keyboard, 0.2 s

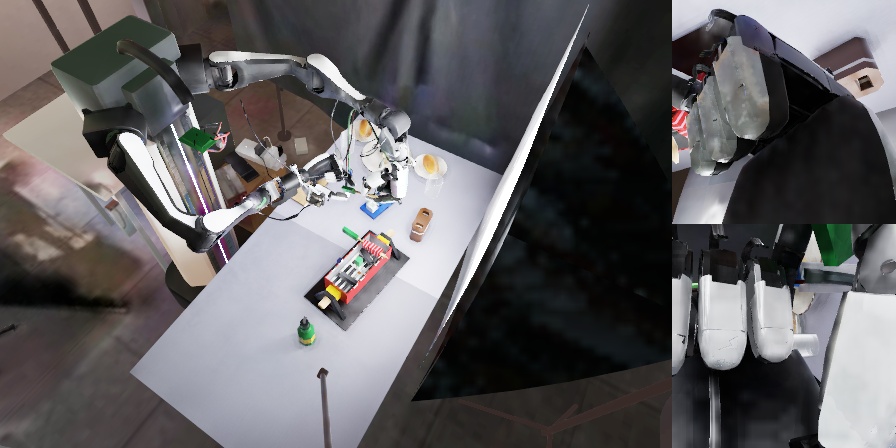R 39 1046 839, 74 63 -22, -53 36 -77, 29, tips 33 97 72, 35 42 77, 22 74 4, 40 70 -7, 51 71 -24. L 87 1002 782, -71 41 -58, 57 81 -11, 5, tips 36 -85 79, 35 -52 79, 20 -70 21, 33 -71 6, 48 -69 -7. Camera 1161, 0 83 56, 100 0 0

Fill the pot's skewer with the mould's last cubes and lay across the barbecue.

R> z7 L> x5
